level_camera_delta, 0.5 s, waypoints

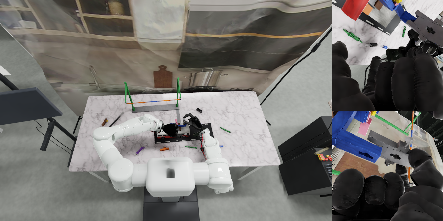R 114 1162 636, -91 -41 -4, 6 -4 -100, 19, tips 5 -147 196, -6 -162 186, -12 -132 120, 20 -127 119, 24 -145 107. L 51 1220 545, 30 95 -3, 95 -30 -3, 48, tips -25 128 213, -16 181 199, -15 134 118, 3 130 110, 11 131 104. Camera 1382, -2 85 52, 100 2 0

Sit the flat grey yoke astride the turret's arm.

R498516499500500500481t500500500i500500500r500500500 L500501500500500500502t500500500i500500500r500500500
